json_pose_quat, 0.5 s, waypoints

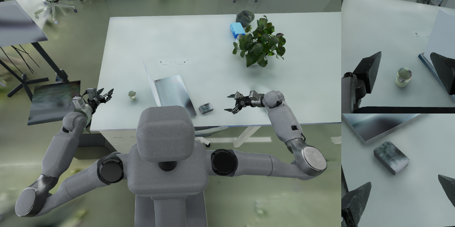R 437 -390 145, 37 58 -72, 92 -33 21, 88. L 477 338 288, 88 -30 -37, -24 -95 22, 65. Camera -164 -6 1192, 46 -2 -89, -4 -100 0
{"right": {"position": [0.437, -0.390, 0.145], "rotation": [0.125, -0.736, -0.566, -0.349], "gripper": 0.088}, "left": {"position": [0.477, 0.338, 0.288], "rotation": [0.158, 0.825, -0.041, 0.541], "gripper": 0.065}}

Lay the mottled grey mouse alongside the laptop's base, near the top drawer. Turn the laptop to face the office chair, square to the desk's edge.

{"right": {"position": [0.465, -0.360, 0.126], "rotation": [0.143, -0.680, -0.662, -0.280]}, "left": {"position": [0.501, 0.244, 0.299], "rotation": [0.147, 0.851, 0.045, 0.502], "gripper": 0.055}}
